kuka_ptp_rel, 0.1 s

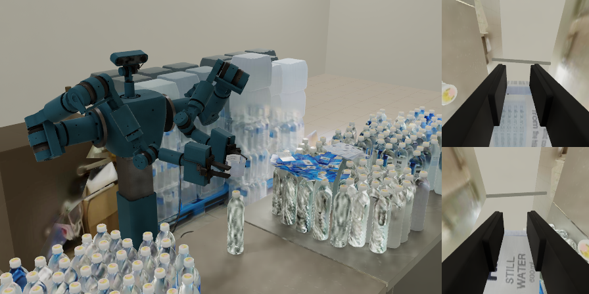R joints 27 103 107 89 -5 -57 84, 649 -7 337, 91 40 -8, -8 -1 -100, 22. L joints -45 104 38 -96 129 -73 -41, 625 87 342, 99 4 -15, 15 4 99, 22. Torso joints 187. Base. Camera 1813 -992 984, -72 60 -34, 64 77 0

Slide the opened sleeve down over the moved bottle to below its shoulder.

R: PTP_REL {A1 -0.91, A2 -0.82, A3 1.27, A4 -0.16, A5 -0.08, A6 -0.56, A7 -1.29}
R: GRIP(21.7)
L: PTP_REL {A1 0.14, A2 -0.06, A3 0.38, A4 -0.54, A5 1.06, A6 -0.13, A7 -0.51}
L: GRIP(22.2)
